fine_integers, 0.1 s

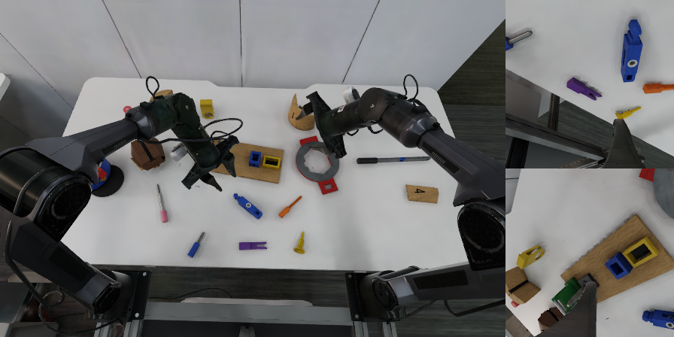R 368 -154 215, 35 38 -86, -72 -48 -50, 80. L 249 64 172, -28 -37 -89, 74 -67 5, 44. Camera -12 3 765, 44 -2 -90, 0 -100 2
36800,-15412,21492,-23247,11900,-1872,7950,24902,6424,17150,26045,11370,-6091,4380

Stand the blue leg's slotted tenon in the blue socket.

36796,-15405,21493,-23238,11920,-1886,8006,24722,4445,13710,25748,11808,-6785,4364
